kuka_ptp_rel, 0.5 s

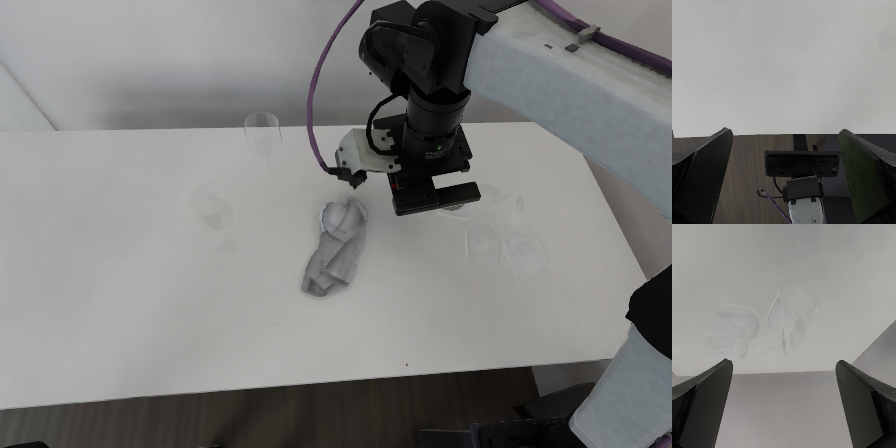R joints 29 112 104 -80 9 -67, 347 -185 142, 9 -13 -99, 99 11 8, 87. L joints 12 86 110 -88 5 10, 273 357 299, 45 0 -89, 0 -100 0, 87. Camera 51 0 563, 48 -7 -88, -7 -100 4

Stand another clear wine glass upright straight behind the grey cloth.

R: PTP_REL {A1 -7.34, A2 1.64, A3 2.02, A4 -0.71, A5 -3.52, A6 2.70}
R: GRIP(86.8)
